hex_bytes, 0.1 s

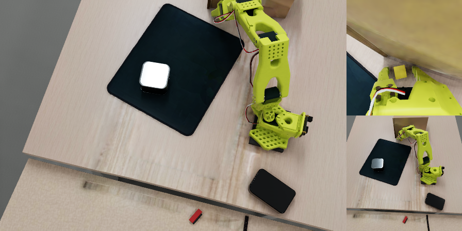R 131 810 547, -10 88 47, 99 3 16, 37. Camera 825, 0 95 32, 100 0 0

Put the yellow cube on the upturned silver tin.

80280480280380C7FDAD0
